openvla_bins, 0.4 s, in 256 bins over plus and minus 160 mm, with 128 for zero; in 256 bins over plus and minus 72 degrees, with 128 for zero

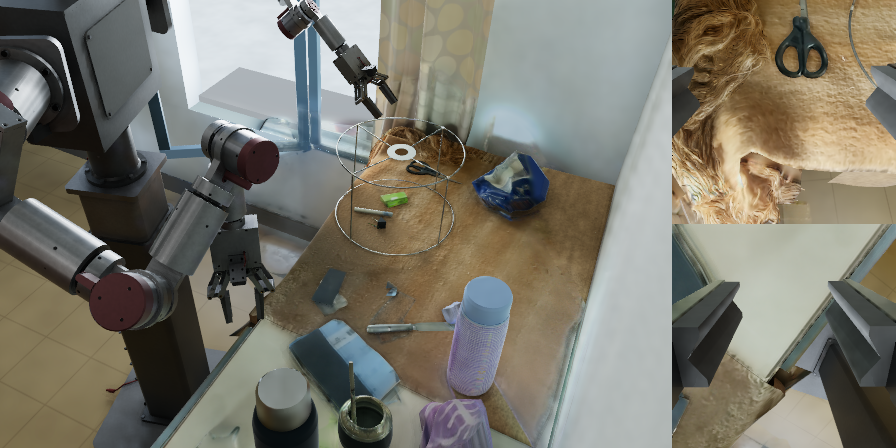R -167 163 1131, 2 82 57, -99 10 -12, 45. L 145 -318 1741, 62 77 18, -51 56 -65, 80. Camera 1041, 0 -76 -65

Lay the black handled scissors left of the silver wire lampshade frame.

128 128 128 128 128 128 139 125 124 128 128 128 128 247
